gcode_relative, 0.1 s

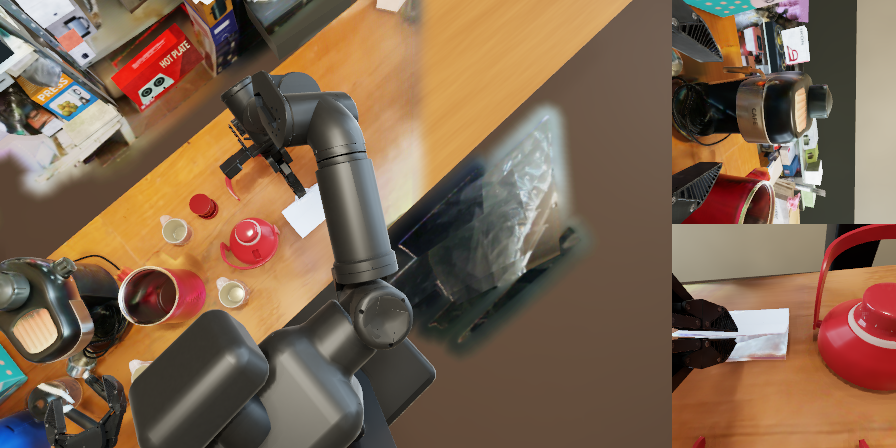R 324 -299 52, -64 2 -77, 77 -4 -64, 9. L 273 337 196, 94 -25 -24, -26 -97 -1, 108. Camera 59 -192 1108, 12 -12 -99, -65 -76 1

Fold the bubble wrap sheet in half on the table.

T1 G91 G1 X1.0 Y0.8 Z-2.0 A-0.1 B-0.1 C0.0 S6.9
